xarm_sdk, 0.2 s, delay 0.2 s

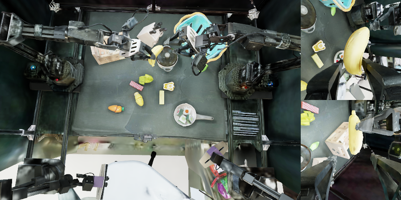R 32 -73 324, 0 82 -58, 8 58 81, 58. L -1 2 287, 0 -82 -58, -24 -56 79, 29. Camera -317 -1 994, 20 0 -98, 4 -100 1
right.set_servo_cartesian([32.1, -73.2, 323.6, 125.5, -3.9, 177.4])
right.set_gripper_position(850)
left.set_servo_cartesian([-1.1, 1.6, 287.2, 126.0, -11.6, -8.1])
left.set_gripper_position(423)

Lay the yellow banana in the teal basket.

right.set_servo_cartesian([31.0, -66.1, 321.0, 125.6, -4.2, 177.3])
left.set_servo_cartesian([-1.0, 1.5, 285.7, 126.2, -11.7, -8.2])
left.set_gripper_position(230)
